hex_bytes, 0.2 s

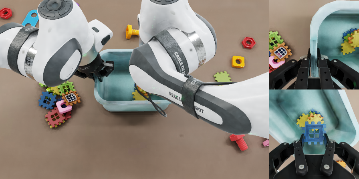R 57 728 342, 0 100 -4, 55 4 83, 50. L -110 755 346, 12 99 1, 99 -12 1, 14. Camera 856, 1 93 38, 100 -1 0

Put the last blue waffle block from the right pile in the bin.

80780992C7FE81180297E800800800800800800FFA
